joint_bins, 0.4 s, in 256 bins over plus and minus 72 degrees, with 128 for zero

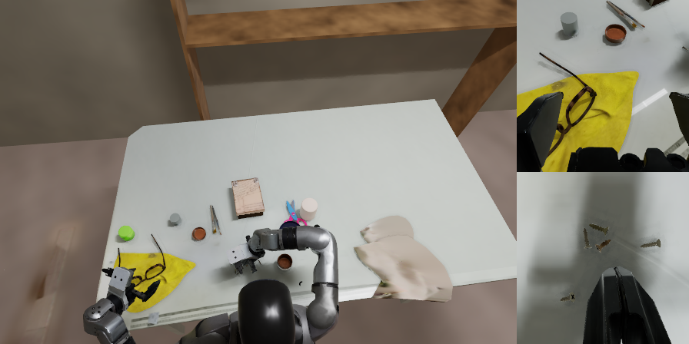R joints -104 -30 87 -4 64 44 34, 225 64 13, -12 39 -91, 94 33 2, 0. L joints 41 69 85 -4 -38 48 -86, 163 344 152, 71 -41 -57, -48 -88 4, 81. Camera -106 13 1050, 56 -2 -83, -7 -100 -2

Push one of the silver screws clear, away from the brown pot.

122 126 123 123 135 134 128 0 128 128 128 128 128 128 128 255
